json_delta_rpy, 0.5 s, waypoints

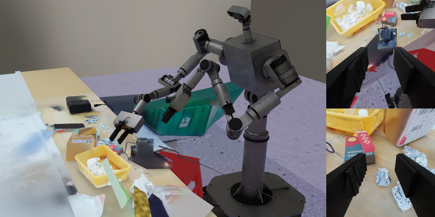R 679 -15 39, 71 50 -50, 58 -81 0, 44. L 497 213 217, 51 -24 -82, -42 -91 0, 38. Camera 1035 1682 831, -32 -88 -34, -94 34 0

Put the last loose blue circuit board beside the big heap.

{"right": {"position": {"x": -69.5, "y": 48.0, "z": 30.8}, "rotation": {"roll": 0.3, "pitch": 0.1, "yaw": -22.4}, "grip": 0.60}, "left": {"position": {"x": 0.0, "y": -2.3, "z": 0.7}, "rotation": {"roll": -0.3, "pitch": -0.6, "yaw": -0.7}}}
